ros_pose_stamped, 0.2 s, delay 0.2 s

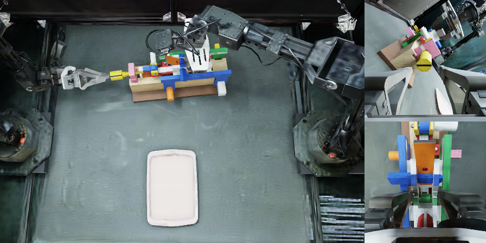R 222 -51 133, -3 17 -99, 99 11 -1, 40. L 187 207 90, 11 -99 0, -52 -6 85, 42. Camera -180 -17 993, 25 -1 -97, 1 -100 1
right_pose: {position: {x: 0.2215, y: -0.0513, z: 0.1333}, orientation: {x: -0.665, y: -0.742, z: -0.052, w: 0.067}}
right_gripper: {position: 0.0397}
left_pose: {position: {x: 0.1873, y: 0.2067, z: 0.0902}, orientation: {x: 0.689, y: -0.154, z: 0.233, w: 0.669}}
left_gripper: {position: 0.0421}

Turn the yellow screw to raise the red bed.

right_pose: {position: {x: 0.2191, y: -0.0298, z: 0.1343}, orientation: {x: -0.664, y: -0.743, z: -0.053, w: 0.067}}
right_gripper: {position: 0.0000}
left_pose: {position: {x: 0.1873, y: 0.2067, z: 0.0902}, orientation: {x: 0.689, y: -0.153, z: 0.233, w: 0.669}}
left_gripper: {position: 0.0431}
